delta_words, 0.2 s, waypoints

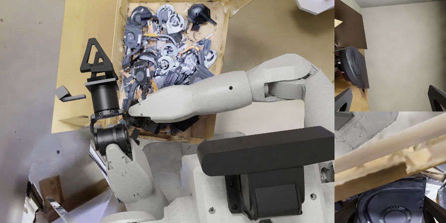R -67 1176 78, 10 99 -3, -90 11 42, 74. L -162 766 211, -19 3 98, 7 -100 5, 89. Camera 1222, 0 100 9, 100 0 0

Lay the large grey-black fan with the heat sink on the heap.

R left 2 up 6 away 2 close 41
